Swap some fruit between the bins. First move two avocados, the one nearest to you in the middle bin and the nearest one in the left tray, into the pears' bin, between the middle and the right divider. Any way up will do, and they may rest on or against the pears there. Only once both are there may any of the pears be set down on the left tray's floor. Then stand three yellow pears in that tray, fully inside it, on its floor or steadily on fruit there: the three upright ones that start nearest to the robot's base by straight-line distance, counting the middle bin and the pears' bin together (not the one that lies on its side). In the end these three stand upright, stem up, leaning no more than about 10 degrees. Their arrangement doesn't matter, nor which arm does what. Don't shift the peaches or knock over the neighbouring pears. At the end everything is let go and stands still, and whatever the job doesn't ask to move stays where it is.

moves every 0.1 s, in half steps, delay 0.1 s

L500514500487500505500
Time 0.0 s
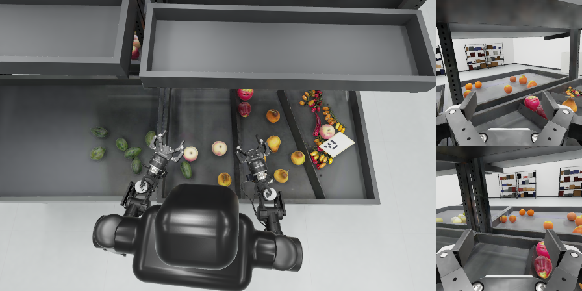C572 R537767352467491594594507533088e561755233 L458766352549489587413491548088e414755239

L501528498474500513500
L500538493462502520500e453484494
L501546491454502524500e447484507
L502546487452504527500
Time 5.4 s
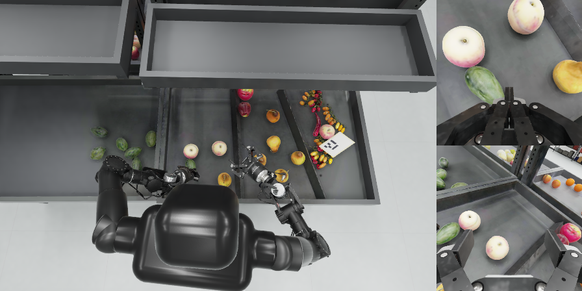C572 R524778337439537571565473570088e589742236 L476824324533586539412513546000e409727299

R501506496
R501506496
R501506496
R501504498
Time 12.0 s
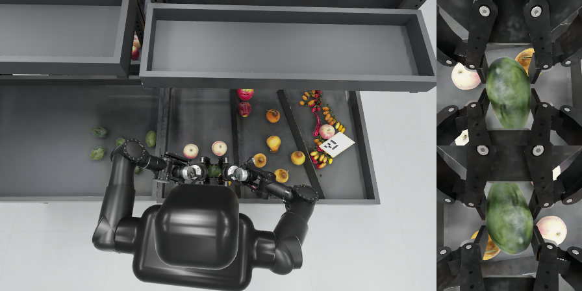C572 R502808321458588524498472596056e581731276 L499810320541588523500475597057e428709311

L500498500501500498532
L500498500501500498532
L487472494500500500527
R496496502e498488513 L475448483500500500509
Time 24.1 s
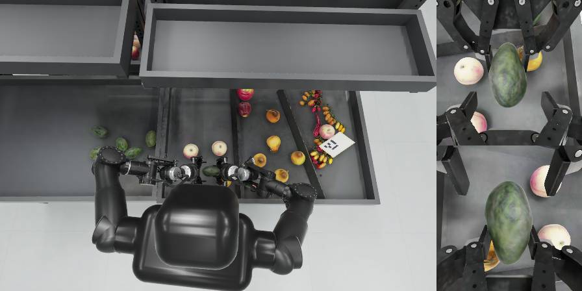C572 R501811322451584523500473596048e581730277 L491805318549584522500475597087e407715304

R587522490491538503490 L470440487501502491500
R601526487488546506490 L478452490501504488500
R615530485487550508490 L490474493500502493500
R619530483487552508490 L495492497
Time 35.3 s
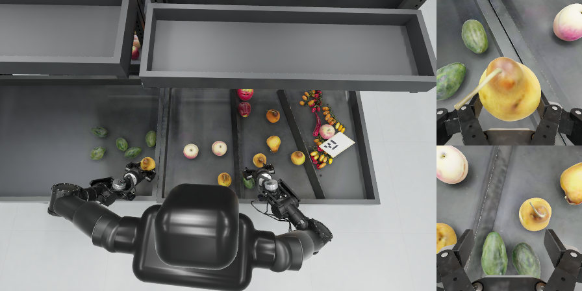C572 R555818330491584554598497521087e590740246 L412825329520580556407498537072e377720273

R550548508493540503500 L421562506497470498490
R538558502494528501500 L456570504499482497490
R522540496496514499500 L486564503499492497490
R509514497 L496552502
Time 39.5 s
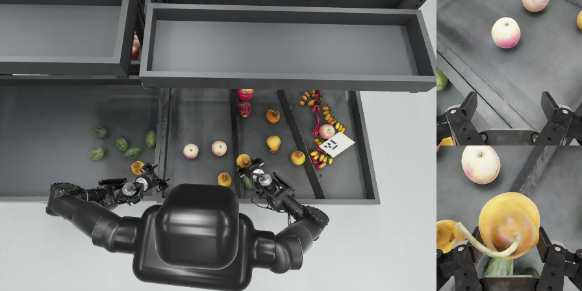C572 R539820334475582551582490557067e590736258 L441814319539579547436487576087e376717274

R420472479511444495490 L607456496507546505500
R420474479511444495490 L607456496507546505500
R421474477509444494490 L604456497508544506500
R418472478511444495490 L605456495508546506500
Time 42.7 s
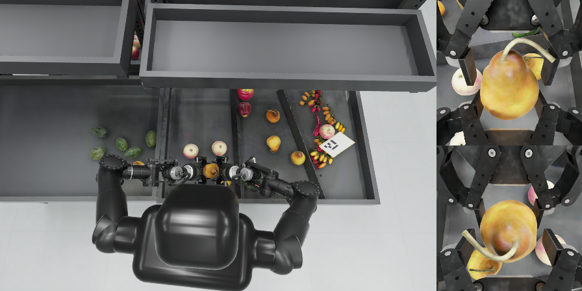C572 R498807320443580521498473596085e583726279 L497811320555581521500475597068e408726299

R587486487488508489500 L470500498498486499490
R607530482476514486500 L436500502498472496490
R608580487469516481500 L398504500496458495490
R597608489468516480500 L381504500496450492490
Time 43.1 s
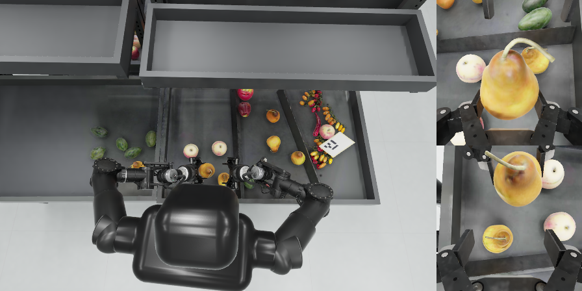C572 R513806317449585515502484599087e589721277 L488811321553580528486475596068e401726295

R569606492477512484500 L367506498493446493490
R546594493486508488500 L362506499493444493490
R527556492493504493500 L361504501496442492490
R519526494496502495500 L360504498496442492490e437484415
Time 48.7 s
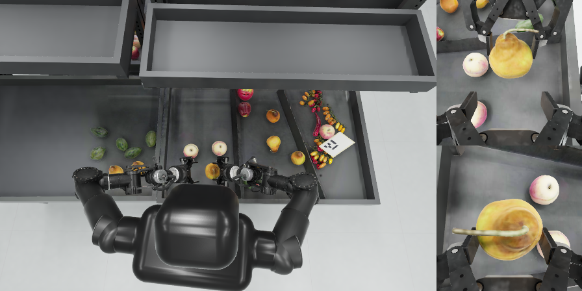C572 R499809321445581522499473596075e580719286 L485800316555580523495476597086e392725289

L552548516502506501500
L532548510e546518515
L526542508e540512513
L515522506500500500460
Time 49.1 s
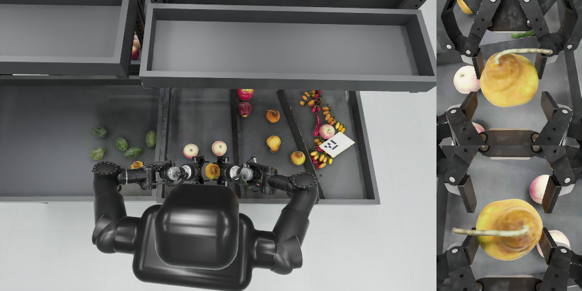C572 R499809321445581522498473596075e580719286 L496809319556581521500475597086e403730294

L506508502500500500460
L500502500499500502460
L500502500499500502460
L498502499499500502460
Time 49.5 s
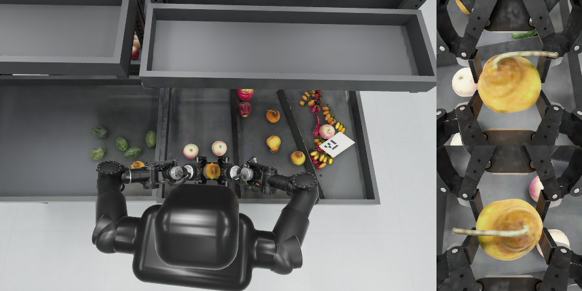C572 R499809321446581522498473596075e580719286 L497811320556580521500474597074e406731295

L498502499500498500460
hold
hold
hold
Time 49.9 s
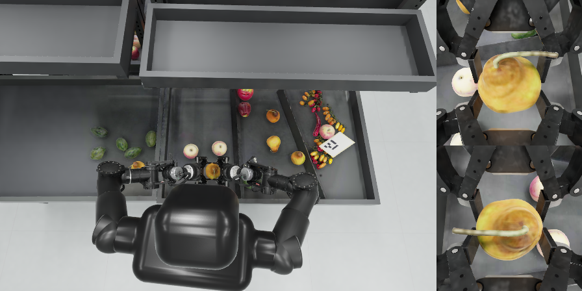C572 R499809321446581522498473596075e580719286 L497811320556580521500474597074e406731295

hold
R498498499502500501514
R498498499502500501514
R513480495500500500512
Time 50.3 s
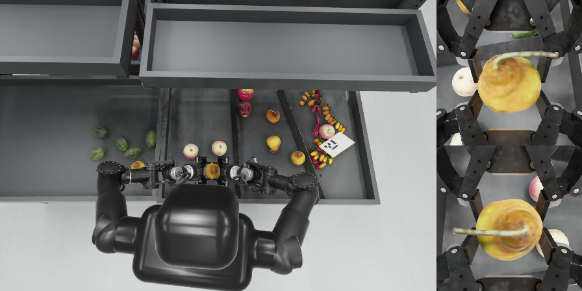C572 R499808321445580522498472596080e581719285 L497811320555581521500475597074e406731295

R536468491
R552442488 L469504496499488497490
R560428483 L437508493496474495490
R557436488 L397516487493460495490
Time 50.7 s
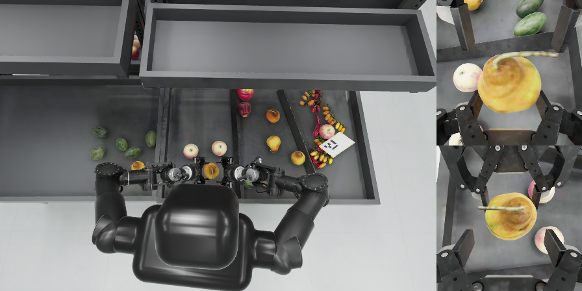C572 R504799318444580521498473596087e587713283 L493812320555580524494475597074e402731292

R546448490 L378516486494452491490
R528474495 L363520480493446493490
R514494500 L358522480493444493490
R507504500 L363520480493446493490
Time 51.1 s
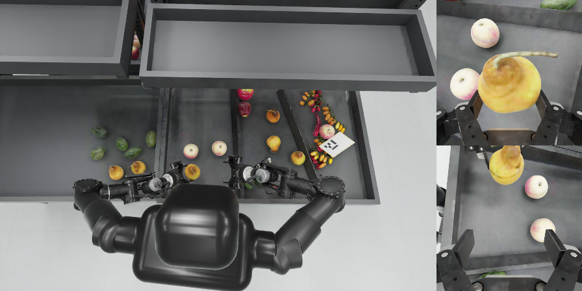C572 R511790316444580522498473596087e594705280 L469815318548578540460480589074e387731277

R507504500 L358524480493446493490
R509504501 L360520481493446493490
R509504501 L357522479493446493490
R504504501 L356522483495446494490
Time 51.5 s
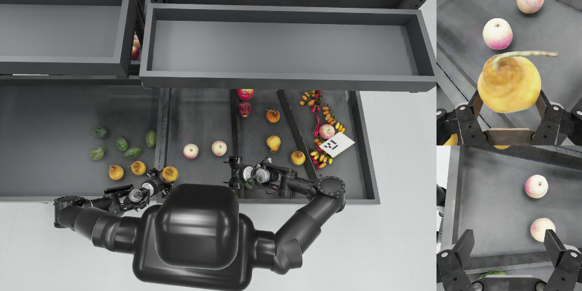C572 R511790316445580522498473596087e595705279 L441818315535578552427488568074e376726263

R504504501 L354524482493446495490
L357520482495446494490
L357518482495446494490e487482452
L360526481495448494490e494492457
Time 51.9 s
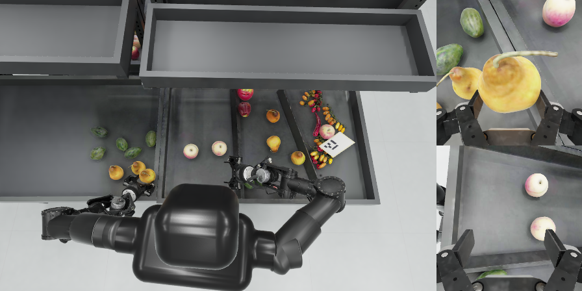C572 R511790316445581522498473596087e595705279 L412823312518579559406495534074e372721254

L363534483495448494490
L400556487495462497490
L439572494498476496490
L475570497499488497490
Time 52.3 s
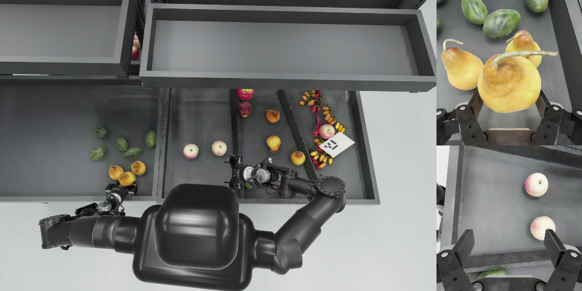C572 R512791316445581522498473596087e595705279 L388832308502581559400499504074e373723248

L489554505
L503544507
L505540503
L505522503500500500514
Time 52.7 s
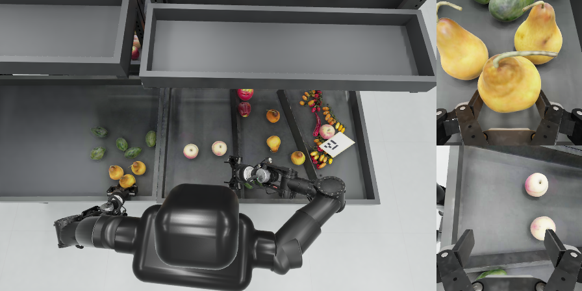C572 R512791316445581522498473596087e595705279 L386843308500581559400500500074e379733248

L504506505501500498514
L501500506501500498512
hold
L502498504
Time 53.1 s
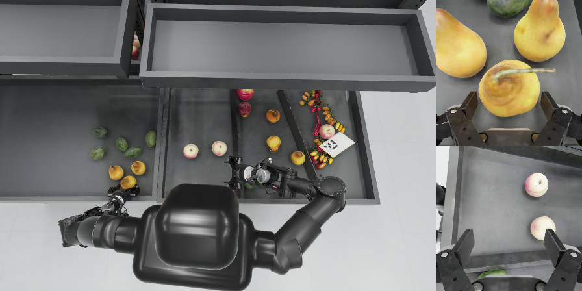C572 R512791316445581522498473596087e595705279 L386845308500581559400500500086e381735249

L502498504
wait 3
L500486490
L500472478
L498458464
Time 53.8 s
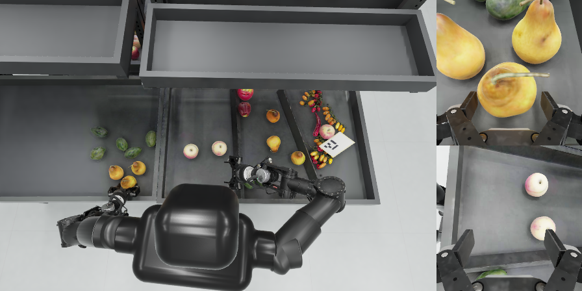C572 R512791316445581522498473596087e595705279 L387843308501580560400501500086e379733248

L498450457
L497432454
L497418454
L498416464
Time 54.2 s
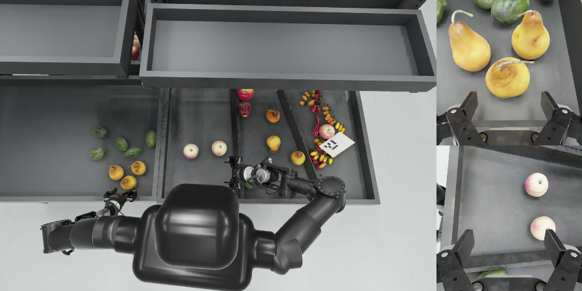C572 R512791316445581522498473596087e595705279 L387831300500580560400501500086e373722244

L497420473e473422486
L497436483e482438490
L497452483
L498476489
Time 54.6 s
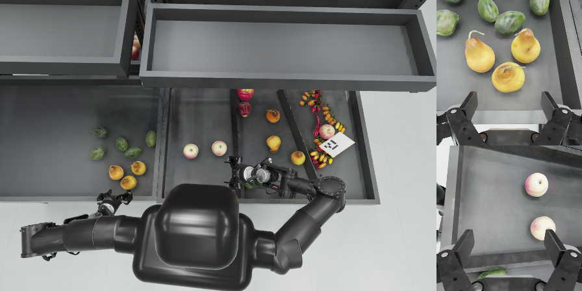C572 R512791316445581522498473596087e595705279 L387817296501580560400501500086e368709242

L497492493
hold
hold
hold
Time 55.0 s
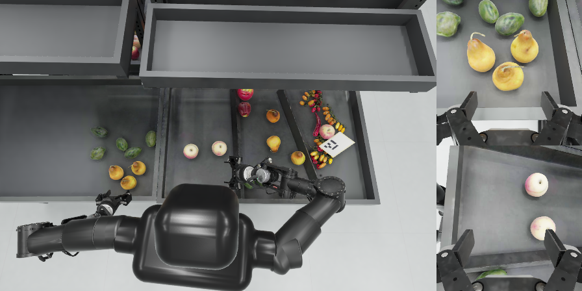C572 R512791316445581522498473596087e595705279 L387815295501580559400501500086e367706242

hold
hold
hold
hold
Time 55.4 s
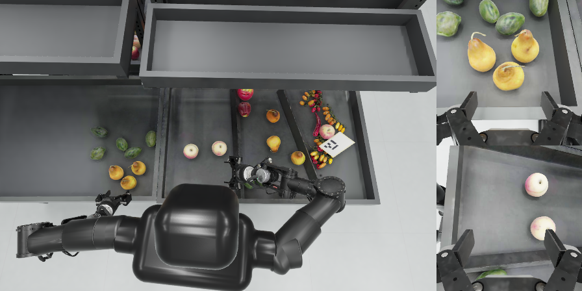C572 R512791316445581522498473596087e595705279 L386815295500580559400501500086e367706242

hold
hold
hold
hold
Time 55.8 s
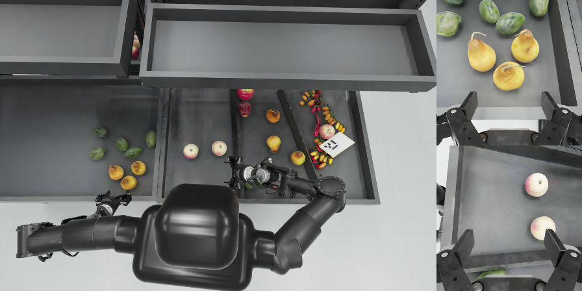C572 R512791316445581522498473596087e595705279 L386814295500580559400501500086e367706242

hold
hold
hold
hold
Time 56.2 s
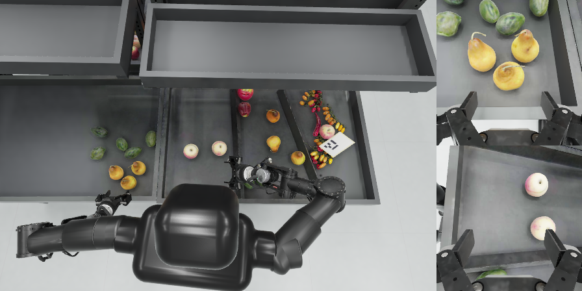C572 R512791316445581522498473596087e595705279 L386814295500580559400501500086e367706242

done
